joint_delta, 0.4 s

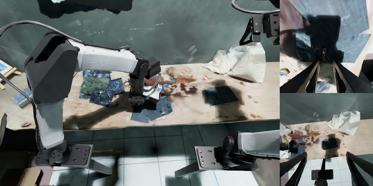R joints -13 76 99 -84 -6 -11, 274 -359 320, 49 -1 -87, -2 -100 0, 98. L joints -50 118 83 -57 0 45, 238 26 26, -2 3 -100, -100 8 2, 37. Camera -90 -9 559, 58 4 -81, 2 -100 -3

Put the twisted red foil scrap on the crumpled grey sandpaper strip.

L648326390479415400501
